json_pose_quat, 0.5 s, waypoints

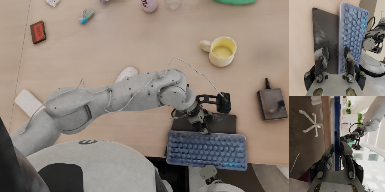R 50 -229 23, 85 51 -11, 13 1 99, 20. L 200 -237 38, -42 -43 -80, -88 0 47, 46. Camera 137 -201 859, 21 24 -95, 4 -97 -24
{"right": {"position": [0.050, -0.229, 0.023], "rotation": [0.309, 0.386, 0.638, 0.590], "gripper": 0.020}, "left": {"position": [0.200, -0.237, 0.038], "rotation": [0.319, 0.705, -0.633, -0.014], "gripper": 0.046}}

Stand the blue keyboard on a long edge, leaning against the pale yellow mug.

{"right": {"position": [0.034, -0.228, 0.024], "rotation": [0.307, 0.388, 0.639, 0.590], "gripper": 0.000}, "left": {"position": [0.200, -0.238, 0.039], "rotation": [0.320, 0.705, -0.633, -0.012], "gripper": 0.045}}
